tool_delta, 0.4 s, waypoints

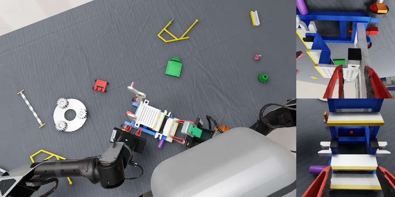R 108 838 81, -81 50 31, 36 1 93, 56. L -46 763 75, 19 84 51, -94 0 35, 23. Camera 923, 0 97 23, 100 0 0

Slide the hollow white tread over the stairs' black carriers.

R504567486499483460499 L500500500500500500499
